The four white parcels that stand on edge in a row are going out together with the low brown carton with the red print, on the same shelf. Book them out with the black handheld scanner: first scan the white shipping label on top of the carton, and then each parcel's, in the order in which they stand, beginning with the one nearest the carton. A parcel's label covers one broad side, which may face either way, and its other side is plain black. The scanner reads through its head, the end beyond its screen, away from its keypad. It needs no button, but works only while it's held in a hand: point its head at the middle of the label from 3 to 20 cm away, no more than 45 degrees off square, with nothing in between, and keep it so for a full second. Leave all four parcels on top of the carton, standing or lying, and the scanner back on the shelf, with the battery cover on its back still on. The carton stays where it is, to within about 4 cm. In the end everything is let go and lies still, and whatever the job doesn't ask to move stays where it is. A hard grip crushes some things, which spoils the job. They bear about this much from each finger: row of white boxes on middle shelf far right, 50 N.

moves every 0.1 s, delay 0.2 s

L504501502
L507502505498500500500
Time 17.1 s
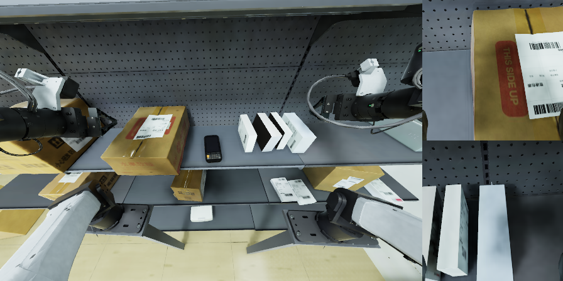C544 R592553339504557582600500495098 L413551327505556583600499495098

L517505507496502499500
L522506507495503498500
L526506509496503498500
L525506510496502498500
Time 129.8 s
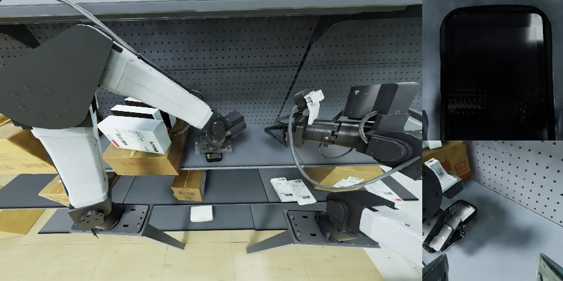C544 R546560330437535569574500567066 L496603343493586551600503509097

L504449488503500497500
L505444489504499496500
L500447488503498497500
L498451489503498498500
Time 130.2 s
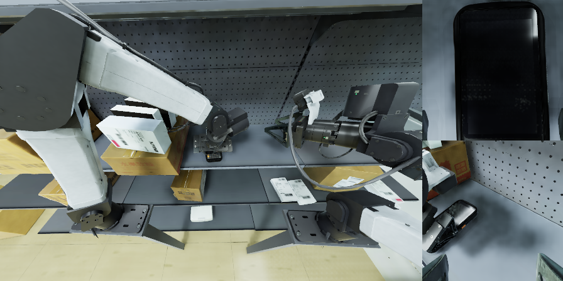C544 R546560330437535569574500567066 L497594339493586550600504507097

L497463491502498498500
L498473493501498498500
L498481497501498498500
L500484499502498497500
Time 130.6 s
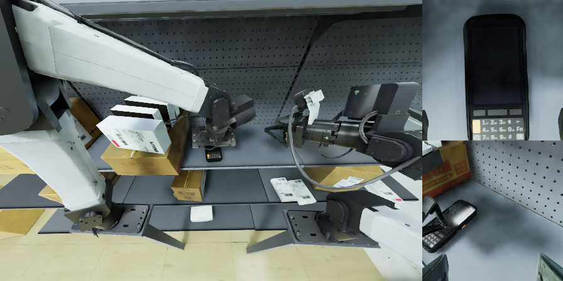C544 R546560330437535569574500567066 L497585336493586550600503507097

L502484500502499497500
L503484501502499496500
L503484501502499496500
L504484502503499496500
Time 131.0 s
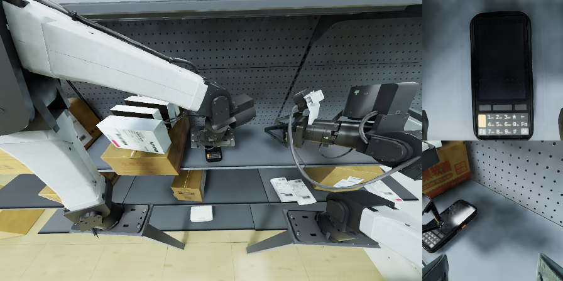C544 R546560330437535569574500567066 L496585335492586550600505508097

L504485502503500496500
L503490501502500497500
L501495501
hold
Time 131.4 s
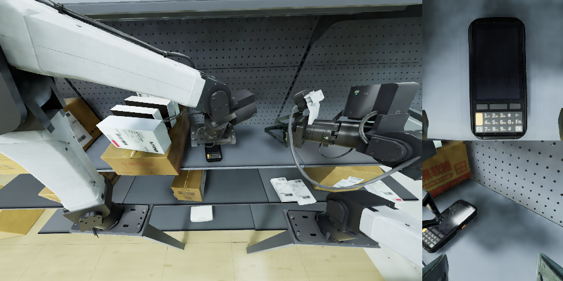C544 R546560330437535569574500567066 L497581335495586551600501508097

hold
hold
hold
hold
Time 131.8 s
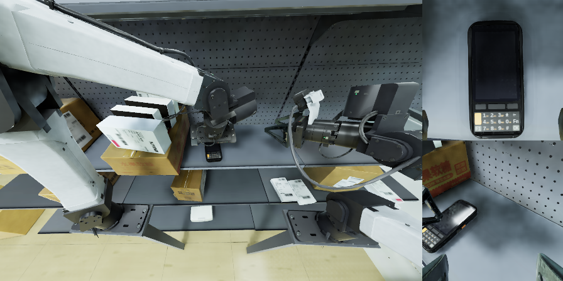C544 R546560330437535569574500567066 L497580335495586552600500509097

hold
hold
hold
hold
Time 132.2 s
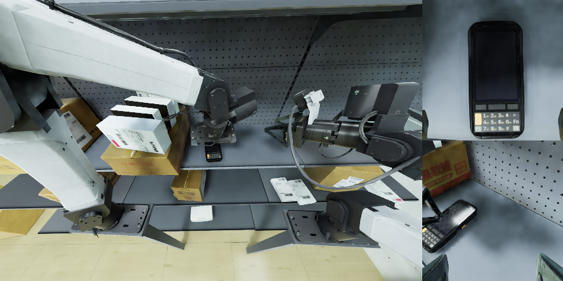C544 R546560330437535569574500567066 L497580335495585552600500509097

hold
hold
hold
hold
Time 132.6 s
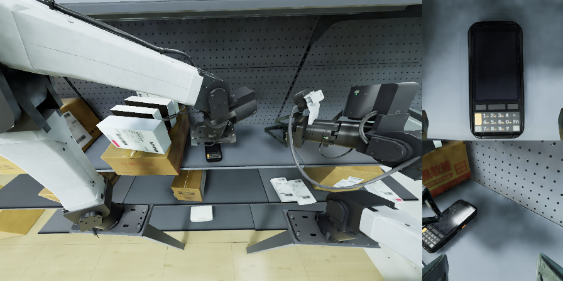C544 R546560330437535569574500567066 L497580335495585552600500509097

done
